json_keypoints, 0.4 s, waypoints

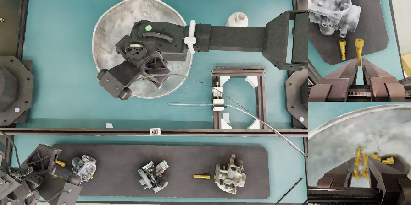R 53 47 60, -9 1 -100, 66 75 -5, 19. L -229 285 65, -1 -1 -100, -94 34 1, 5. Camera -164 11 793, 18 1 -98, 2 -100 0
{"right": {"points": [63.5, 45.4, 179.2, 40.4, 32.6, 60.6, 65.8, 61.7, 58.8]}, "left": {"points": [-227.0, 285.6, 184.7, -240.3, 288.9, 64.8, -217.0, 280.4, 64.6]}}

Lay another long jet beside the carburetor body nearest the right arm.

{"right": {"points": [51.0, 48.4, 154.6, 39.4, 30.9, 34.9, 62.0, 62.3, 34.3]}, "left": {"points": [-224.1, 287.3, 162.4, -235.0, 289.9, 42.5, -216.2, 283.0, 42.3]}}
